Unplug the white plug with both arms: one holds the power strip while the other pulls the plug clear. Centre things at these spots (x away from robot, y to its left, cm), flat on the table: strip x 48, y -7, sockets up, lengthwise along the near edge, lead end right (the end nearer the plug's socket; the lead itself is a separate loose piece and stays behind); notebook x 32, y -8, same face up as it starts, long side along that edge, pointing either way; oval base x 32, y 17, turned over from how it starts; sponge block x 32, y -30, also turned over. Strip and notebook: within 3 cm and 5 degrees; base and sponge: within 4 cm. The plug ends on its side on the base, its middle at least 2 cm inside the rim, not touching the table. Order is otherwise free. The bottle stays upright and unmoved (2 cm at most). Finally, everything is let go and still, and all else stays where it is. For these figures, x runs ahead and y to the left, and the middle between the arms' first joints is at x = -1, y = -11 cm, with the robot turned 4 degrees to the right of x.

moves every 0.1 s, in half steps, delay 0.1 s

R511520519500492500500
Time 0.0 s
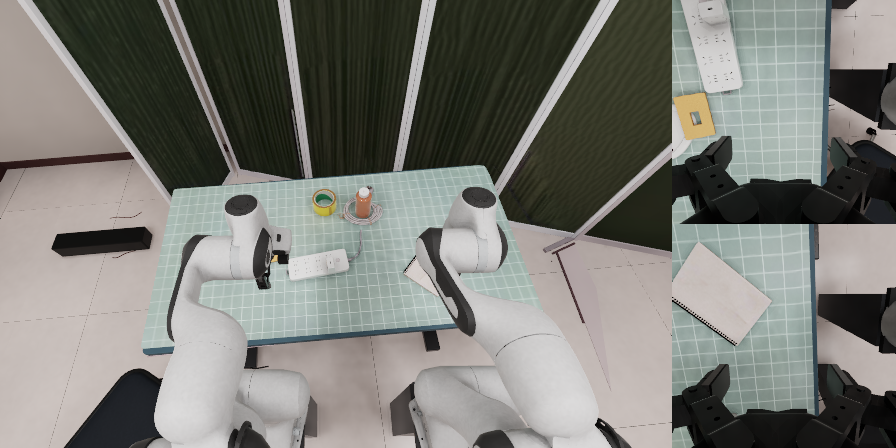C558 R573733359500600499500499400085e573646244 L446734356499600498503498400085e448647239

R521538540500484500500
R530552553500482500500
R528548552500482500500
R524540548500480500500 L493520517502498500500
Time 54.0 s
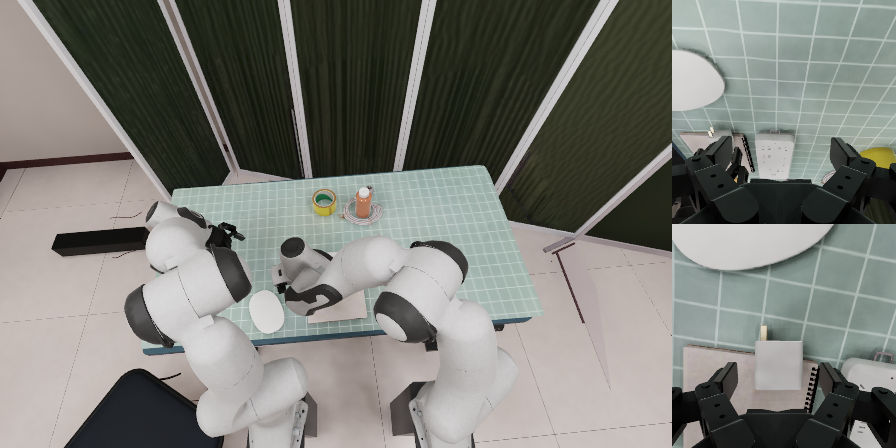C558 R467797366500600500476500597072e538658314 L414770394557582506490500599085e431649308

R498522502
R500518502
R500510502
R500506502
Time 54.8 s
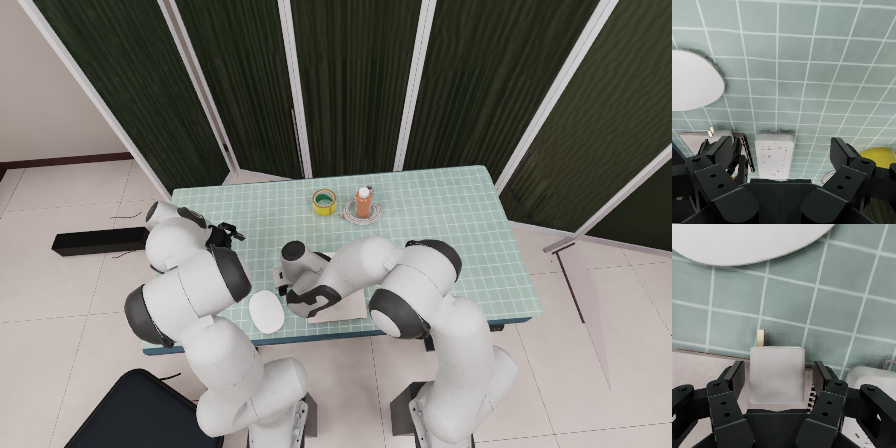C558 R466800366500600500476500597055e537660315 L414770394557582506490500599085e431649308

R500500502500500500460
R500500500500500500460
R500482500500500500460
R500464500500500500460
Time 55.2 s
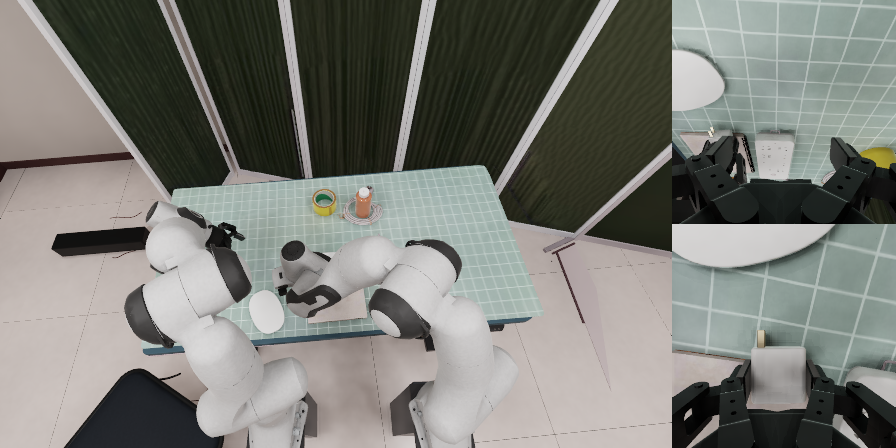C558 R466800366500600500476500597044e537659315 L414770394557582506490500599085e431649308

R481454490500498504490
R462458479497496508490
R444482469495494512490
R442494473495492512490
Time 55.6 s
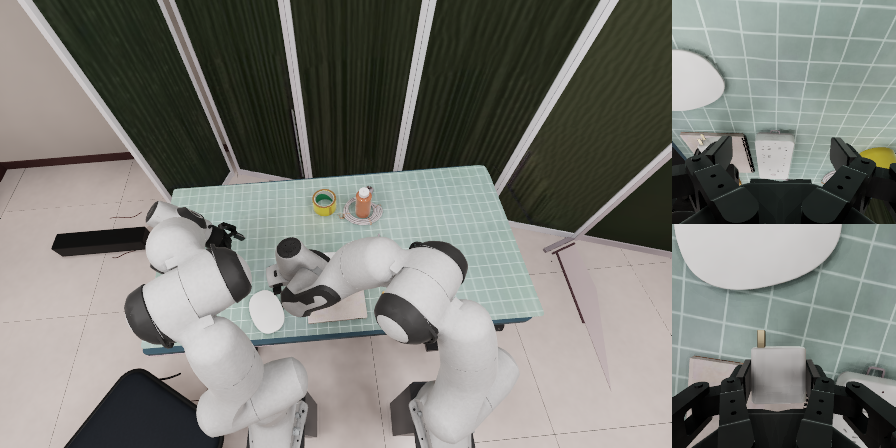C558 R461792363496600500474499597044e538657313 L414770394557582506490500599085e431649308

R440498477495492514490
R440498475495492514490
R438496473495492514490
R442496475495494512490
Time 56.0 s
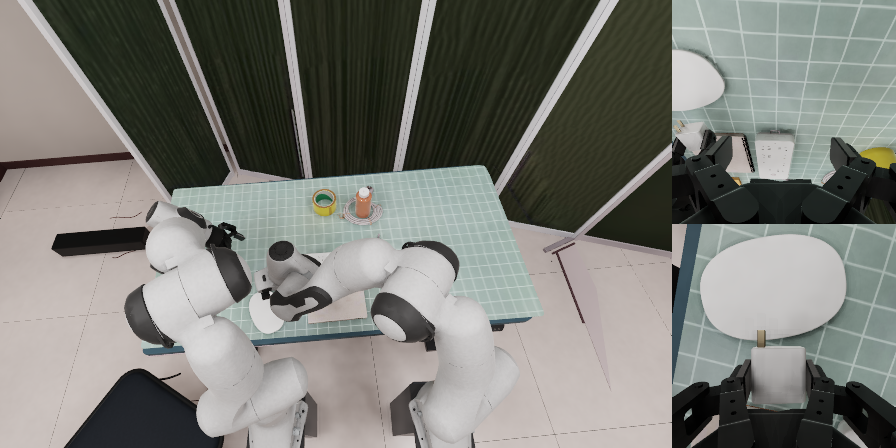C558 R447792357487599496467500595044e536660314 L414770394557582506490500599085e431649308

R463498485497496508490
R473500490498498504490
R473502490500498504490
R465504485498498506490
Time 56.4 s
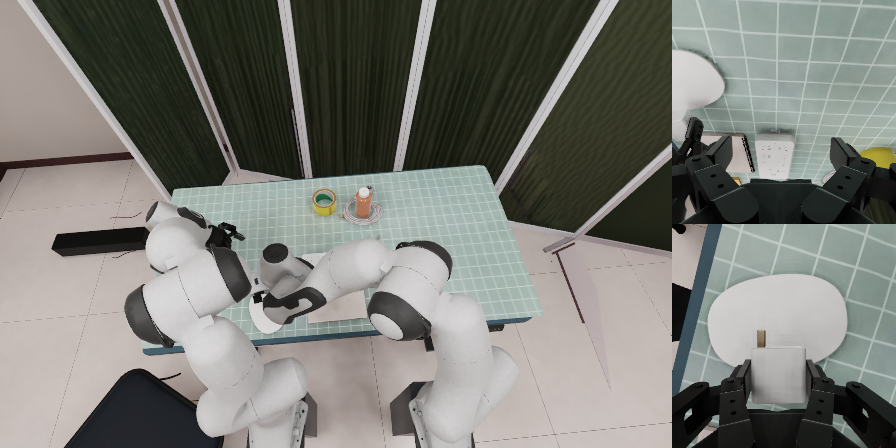C558 R440792355483598494465500594044e534662316 L414770394557582506490500599085e431649308

R471504488e493512511
R488502497
R490502499
R490504495
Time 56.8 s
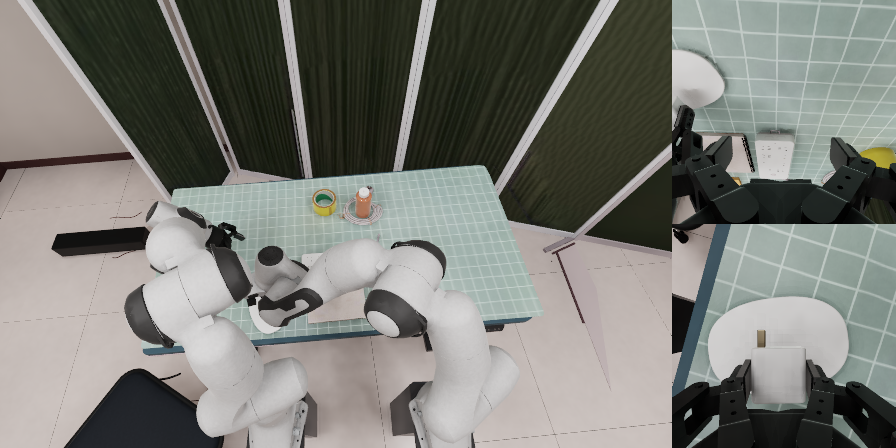C558 R436793353481598493465500594044e533664317 L414770394557582506490500599085e431649308

R485504493
R484504495
R488504497
R488504495
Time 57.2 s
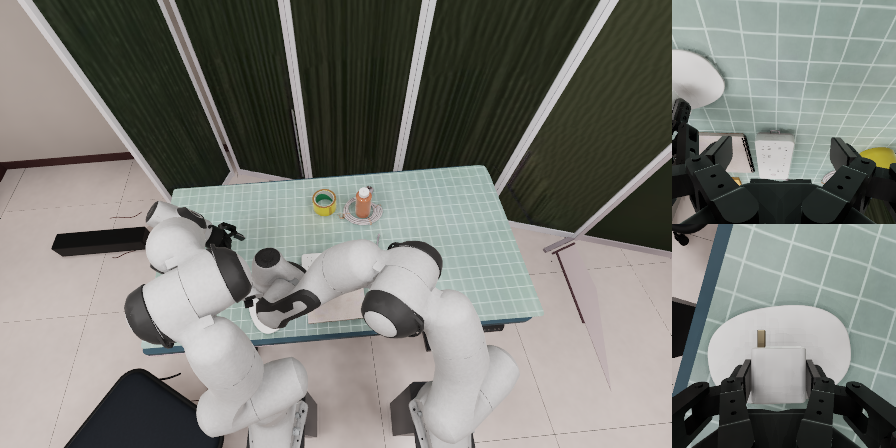C558 R433794352481598492465500594044e531665318 L414770394557582506490500599085e431649308

R492502497
hold
hold
hold
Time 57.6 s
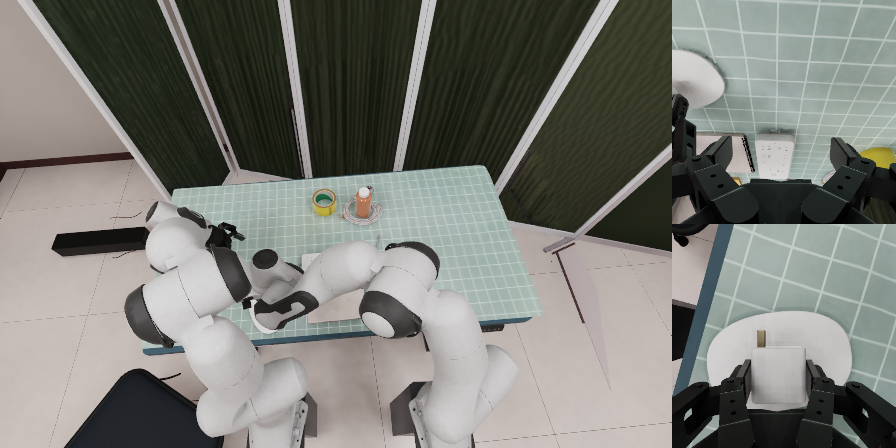C558 R432794351481598493465500594044e530666318 L414770394557582506490500599085e431649308

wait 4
R502514500
R500528500
R500532500
R496524502
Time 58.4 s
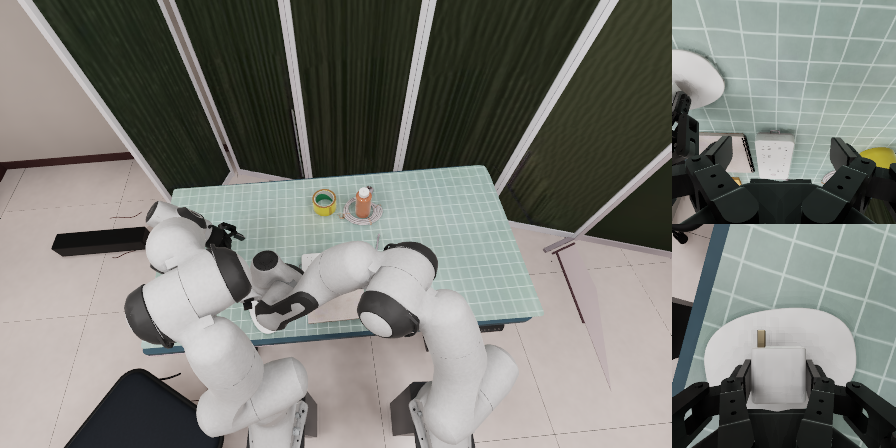C558 R432799351481598493465500594044e529667318 L414770394557582506490500599085e431649308

R498508502
R498504500
R498504500500498502528
R500502500500498502528
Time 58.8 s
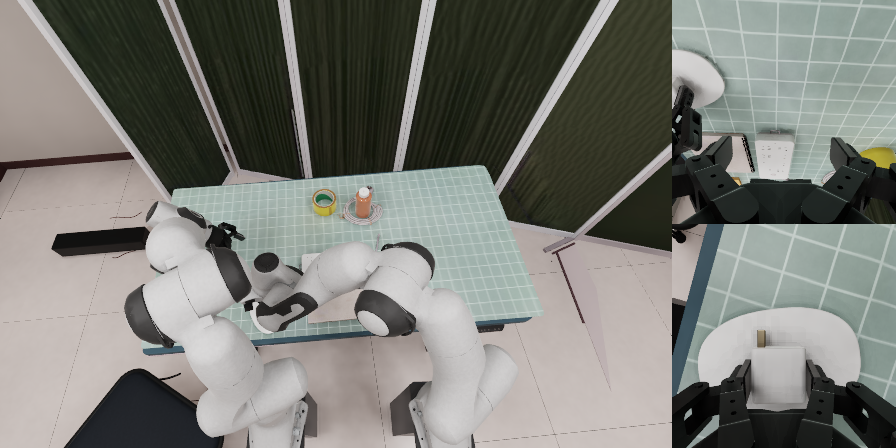C558 R432800351481598493465500594044e528669319 L414770394557582506490500599085e431649308

R500500500500500500528
R500500500500500500521
R506470500500500500513
R512440505500500500505
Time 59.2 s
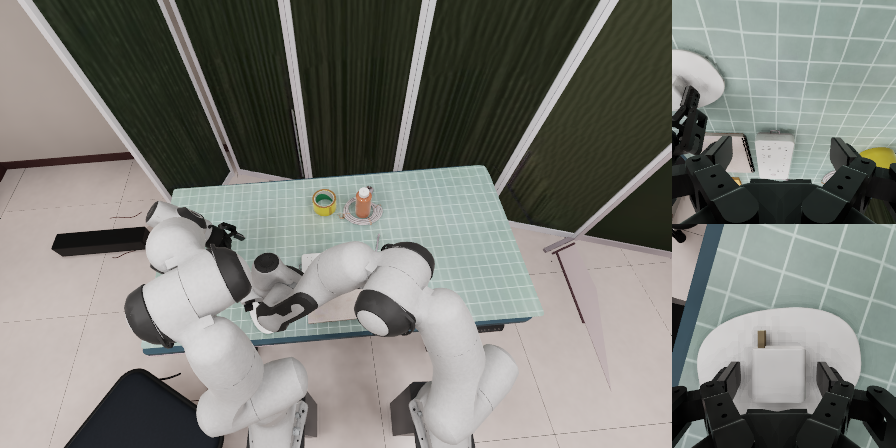C558 R432799352481598493464500593071e530666318 L414770394557582506490500599085e431649308

R525412508500500500513
R533410509498500500513
R537418509498500500513
R537420511498500500506
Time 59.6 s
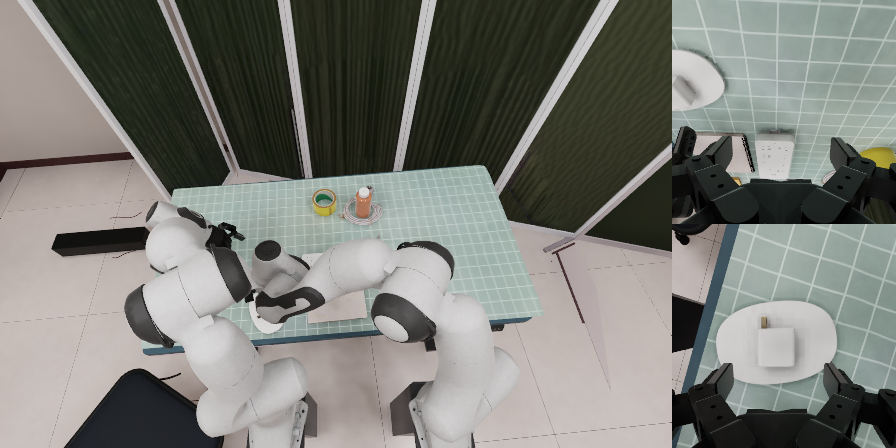C558 R437782354481598494465499594081e537659313 L414770394557582506490500599085e431649308

R533426509
R530434506
R516468501
R504494498
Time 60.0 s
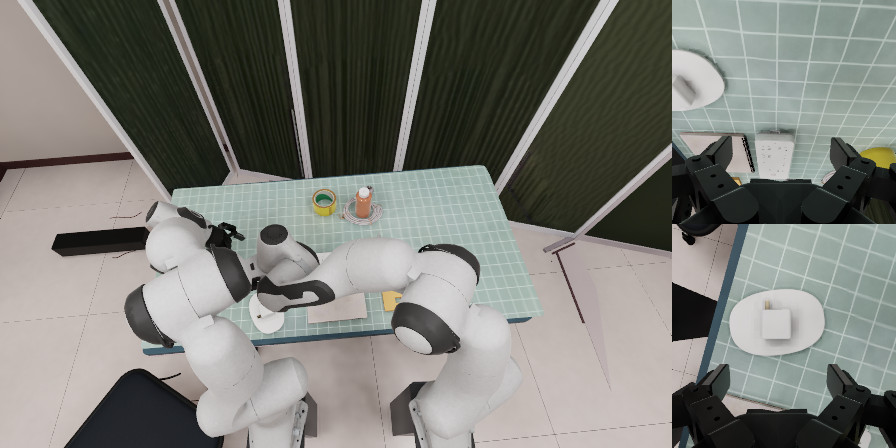C558 R443767356481598494465499594084e544652307 L414770394557582506490500599085e431649308

R498508496
R498504500
hold
hold
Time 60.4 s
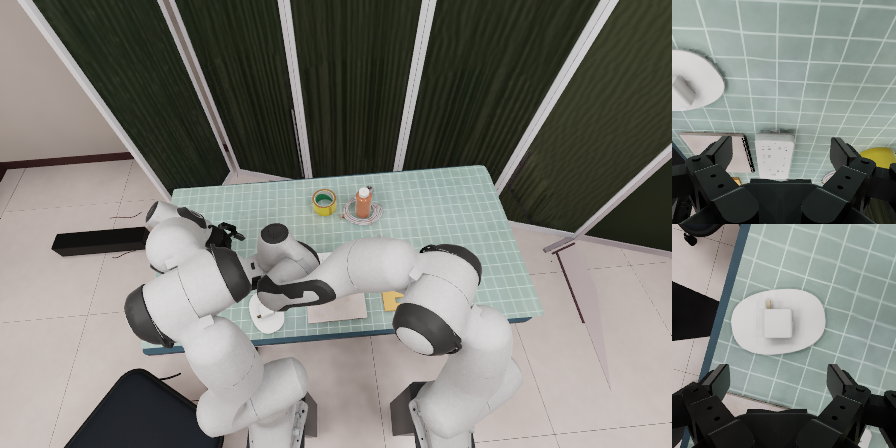C558 R443768356481598493465500594084e545652307 L414770394557582506490500599085e431649308

hold
hold
hold
hold
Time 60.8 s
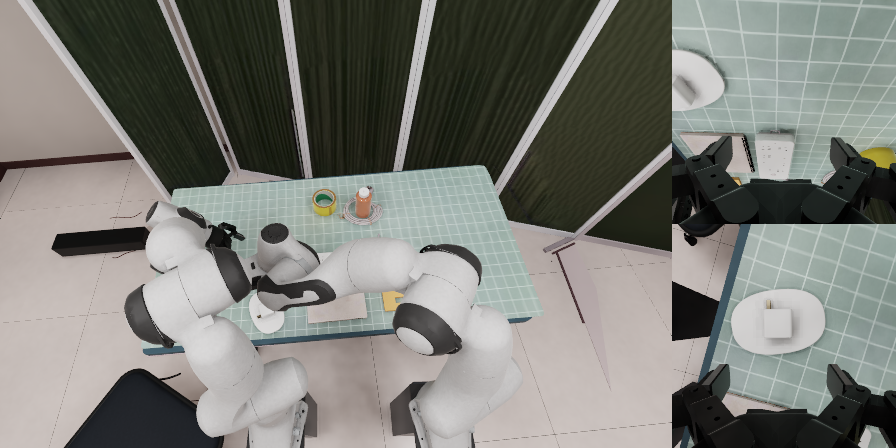C558 R443768356481598493465500594084e545651307 L414770394557582506490500599085e431649308

hold
hold
hold
hold
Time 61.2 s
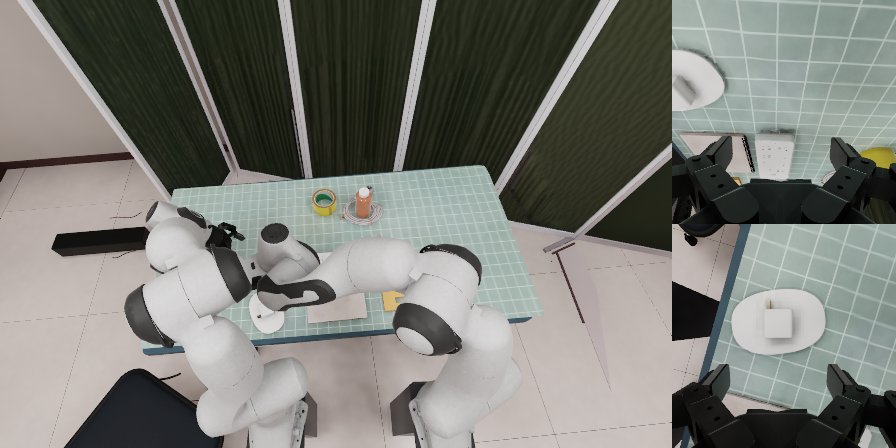C558 R443768356481598493465500594084e545651307 L414770394557582506490500599085e431649308

hold
hold
hold
hold
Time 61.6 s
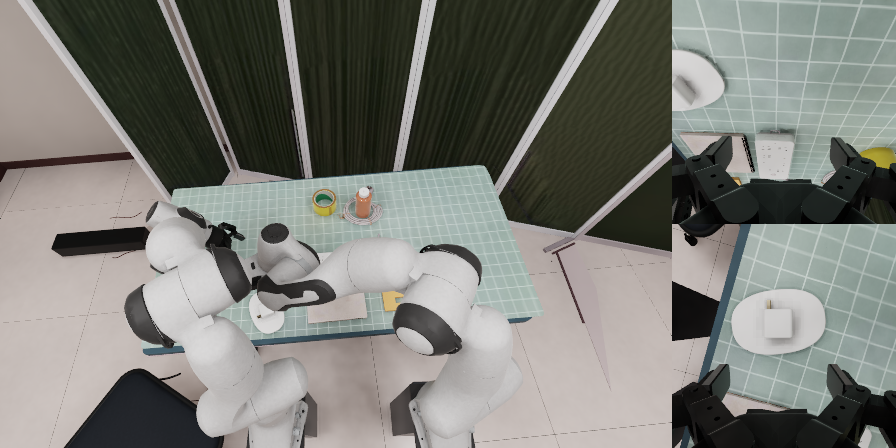C558 R443768356481598493465500594084e545651307 L414770394557582506490500599085e431649308

done
